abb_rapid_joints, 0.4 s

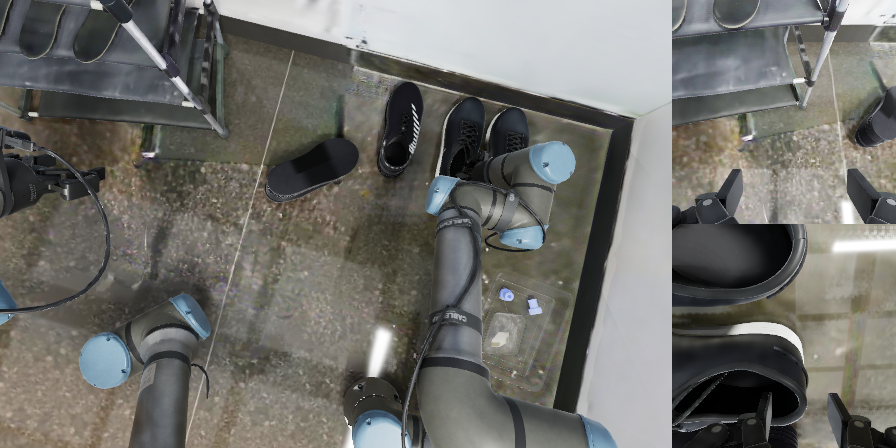R joints -88 -114 -97 -60 105 94, 608 -354 104, -3 24 -97, -100 4 4, 50. L joints -46 -54 -110 -86 72 39, 374 359 422, 47 -2 -88, 1 -100 3, 88. Camera 336 -112 1079, 9 3 -100, 27 -96 0
T_ROB_R: MoveAbsJ [-88.5,-113.8,-96.8,-59.6,105.4,94.0], vmax, fine, tool0;
T_ROB_R: g_MoveTo 49.9;
T_ROB_L: MoveAbsJ [-46.3,-54.2,-109.9,-86.5,71.5,39.4], vmax, fine, tool0;
T_ROB_L: g_MoveTo 87.6;

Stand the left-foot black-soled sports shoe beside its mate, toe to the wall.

T_ROB_R: MoveAbsJ [-87.8,-111.7,-96.0,-62.4,105.5,92.6], vmax, fine, tool0;
T_ROB_R: g_MoveTo 87.2;
